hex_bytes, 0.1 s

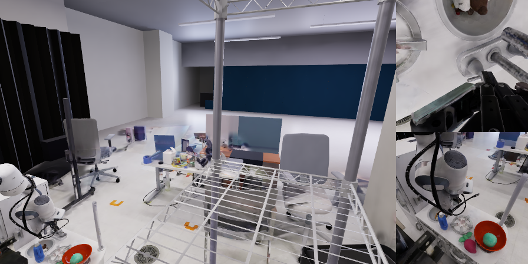R -975 994 1198, -21 90 39, -75 -40 53, 1. Camera 1120, 0 25 97, 100 0 0

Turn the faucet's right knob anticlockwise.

80A7C288880B7DF7E8FF4
